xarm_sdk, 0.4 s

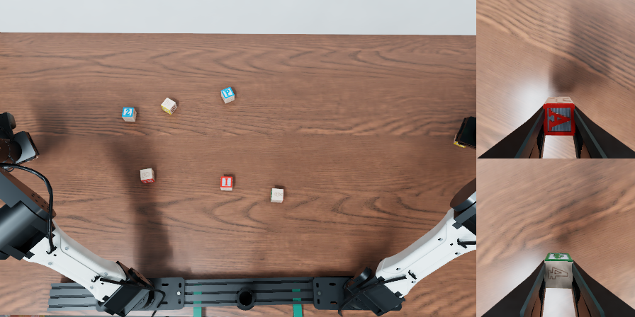R 386 -578 65, 36 -12 -93, -37 -93 -3, 30. L 347 579 62, 34 14 -93, 44 -90 2, 30. Camera 27 24 892, 34 0 -94, 0 -100 0
right.set_servo_cartesian([385.8, -578.1, 64.8, -178.4, -22.1, -22.5])
right.set_gripper_position(281)
left.set_servo_cartesian([347.2, 578.9, 62.1, 178.7, -21.3, 26.6])
left.set_gripper_position(281)

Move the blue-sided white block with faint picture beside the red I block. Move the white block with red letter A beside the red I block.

right.set_servo_cartesian([386.2, -579.4, 83.9, -179.3, -23.8, -22.6])
right.set_gripper_position(0)
left.set_servo_cartesian([347.6, 581.6, 82.6, 179.8, -23.3, 26.6])
left.set_gripper_position(5)
